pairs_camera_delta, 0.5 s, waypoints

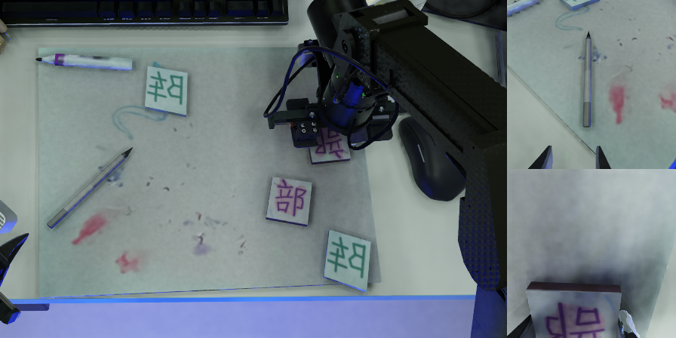R 94 -36 948, -11 37 92, 98 -9 15, 50. L -261 67 816, 48 -32 82, 75 64 -19, 27. Camera 874, 9 -37 -93

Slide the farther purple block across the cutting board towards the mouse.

R: position x=+13 y=-5 z=-14 rotation rx=+0.1 ry=+0.7 rz=-1.0 grip=+13 | L: position x=+1 y=+0 z=+0 rotation rx=+0.2 ry=-0.1 rz=+0.0 grip=-1
